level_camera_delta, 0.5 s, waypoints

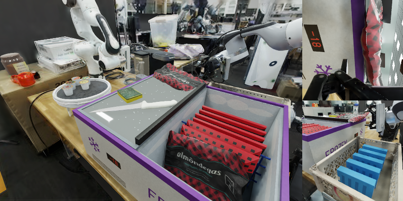R 245 286 792, -82 19 -55, -16 -98 -10, 84. Camera 553, -1 50 87, 100 1 0

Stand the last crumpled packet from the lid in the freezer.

R450506471498496501499
